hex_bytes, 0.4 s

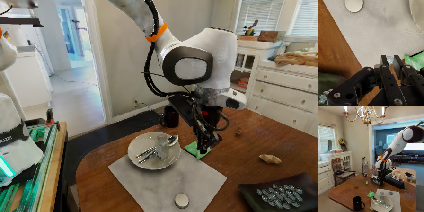R 133 355 387, -3 100 -3, -29 2 96, 16. Camera 485, -1 46 89, 100 2 0

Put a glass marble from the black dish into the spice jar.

98F9C47717D97D8929FF0
